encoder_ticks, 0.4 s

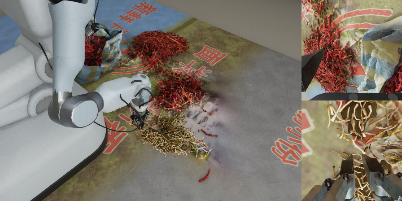R joints -91 68 26 99 -63 -18 -66, 165 -291 15, 0 1 -100, 97 -24 0, 15. L joints 45 -17 31 -108 30 -3 23, 379 218 202, 39 -43 -81, -65 49 -58, 101. Camera -344 -845 990, 51 48 -72, 69 -73 0
1010,2826,2349,3171,1333,1840,1299,15,2560,1857,2396,816,2388,2015,2311,101

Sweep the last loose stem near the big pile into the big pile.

1001,2817,2363,3165,1337,1846,1307,15,2560,1857,2396,816,2388,2015,2311,101
